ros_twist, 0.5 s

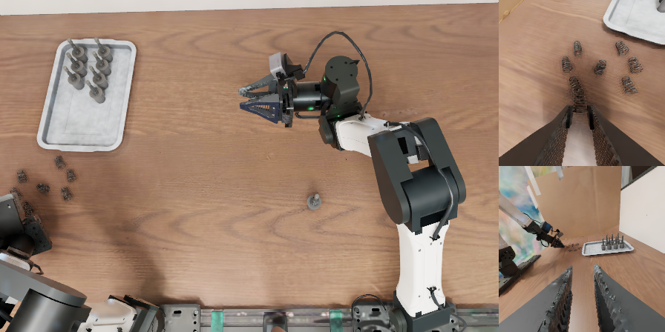R 414 51 170, -3 100 0, 98 3 -18, 31. L 204 520 33, 64 25 -73, 34 -94 -3, 18. Camera 24 24 895, 33 3 -94, -1 -100 -3

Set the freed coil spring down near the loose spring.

right_twist: {linear: {x: 0.002, y: -0.006, z: 0.001}, angular: {x: 0.00, y: -0.07, z: 0.00}}
right_gripper: {position: 0.031}
left_twist: {linear: {x: 0.001, y: 0.001, z: 0.001}, angular: {x: 0.01, y: 0.00, z: 0.00}}
left_gripper: {position: 0.012}
